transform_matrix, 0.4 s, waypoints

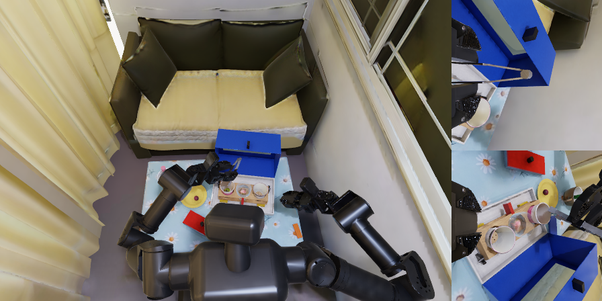R 331 -246 248, 41 59 -70, 82 -57 -1, 0. L 484 -24 258, 39 -76 -51, -88 -47 3, 28. Camera -143 45 1392, 54 -3 -84, -5 -100 1
right matrix: 0.405 0.819 0.407 0.331 0.570 -0.574 0.588 -0.246 0.715 -0.006 -0.699 0.248; gripper: 0.000
left matrix: 0.260 -0.883 0.390 0.484 -0.443 -0.468 -0.764 -0.024 0.858 0.026 -0.513 0.258; gripper: 0.028

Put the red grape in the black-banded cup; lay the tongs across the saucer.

right matrix: 0.398 0.820 0.413 0.331 0.566 -0.573 0.593 -0.246 0.722 -0.002 -0.692 0.248
left matrix: 0.219 -0.855 0.470 0.461 -0.342 -0.519 -0.783 0.093 0.914 0.011 -0.406 0.243; gripper: 0.027
